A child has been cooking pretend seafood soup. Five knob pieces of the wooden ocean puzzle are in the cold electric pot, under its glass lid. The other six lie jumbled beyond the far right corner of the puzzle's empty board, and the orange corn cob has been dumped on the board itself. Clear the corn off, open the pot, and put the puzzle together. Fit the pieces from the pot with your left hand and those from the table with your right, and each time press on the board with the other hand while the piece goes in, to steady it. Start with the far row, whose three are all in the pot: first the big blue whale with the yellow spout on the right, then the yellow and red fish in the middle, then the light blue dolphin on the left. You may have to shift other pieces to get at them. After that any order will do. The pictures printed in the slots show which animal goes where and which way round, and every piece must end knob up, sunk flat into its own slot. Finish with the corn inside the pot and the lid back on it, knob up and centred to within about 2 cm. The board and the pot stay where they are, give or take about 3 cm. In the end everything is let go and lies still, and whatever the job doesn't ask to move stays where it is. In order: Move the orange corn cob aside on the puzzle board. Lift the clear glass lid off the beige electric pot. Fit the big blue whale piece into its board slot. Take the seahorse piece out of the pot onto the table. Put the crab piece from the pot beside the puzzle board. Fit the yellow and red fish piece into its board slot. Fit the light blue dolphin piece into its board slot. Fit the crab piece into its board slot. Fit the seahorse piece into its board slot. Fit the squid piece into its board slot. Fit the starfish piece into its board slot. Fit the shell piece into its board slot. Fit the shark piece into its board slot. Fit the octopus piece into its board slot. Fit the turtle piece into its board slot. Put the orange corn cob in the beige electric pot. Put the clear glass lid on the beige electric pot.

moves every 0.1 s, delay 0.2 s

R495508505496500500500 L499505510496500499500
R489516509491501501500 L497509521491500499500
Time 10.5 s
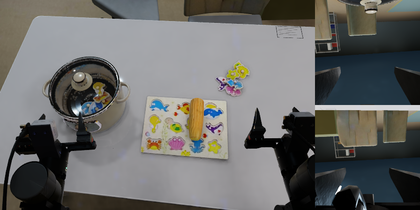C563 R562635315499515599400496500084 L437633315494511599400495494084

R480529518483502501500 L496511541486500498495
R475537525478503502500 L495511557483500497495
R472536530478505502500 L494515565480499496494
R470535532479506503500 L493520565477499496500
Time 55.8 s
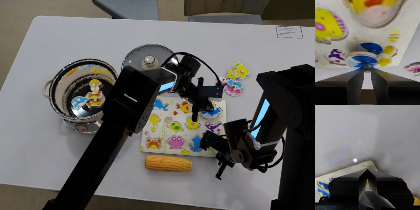C563 R544710311491595530445520419000 L539706349566573483523502597011

R504506486494500498500
R504505486495499498500
R504505486495499499500
R504506486495500499500 L501503503501501499490
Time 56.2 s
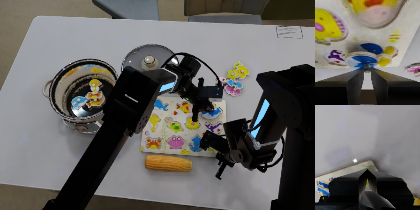C563 R544710311491595529445520419000 L539706349566573483523502597011

R504505486494500499500 L502504505502501499490
R504505486494500498500 L501504504
R504506486494499498500 L501503504
R504506486494500498500 L501504504
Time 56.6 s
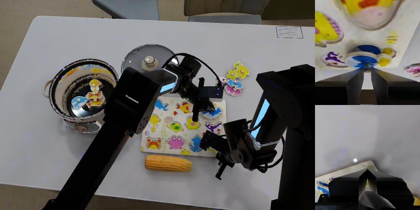C563 R544710311491595530445520419000 L540708350566573483523501597011

R504505486494500498500 L500505503
R504505486495499498500 L500504502
R504506486495499499500 L498504501
R504505486495500499500 L496505499500500501490
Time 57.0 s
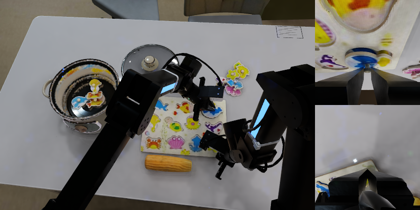C563 R544710311491595529445520419000 L541709351567573484524500597011

R504505486494500499500 L496504499
R504506486494500498500 L498502501
R504506486494499498500 L498502501
R504505486494499498500 L498502501
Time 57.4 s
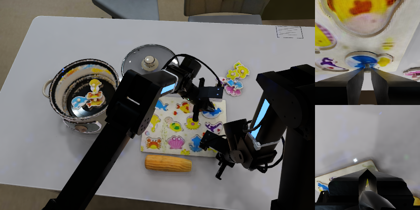C563 R544710311490595530445520419000 L540710351567573483524501597011

R504505486494499498500 L498502501
R504506486494500498500 L498501501
R504506486494500498500 L498502500
R504505486495499498500 L498502501
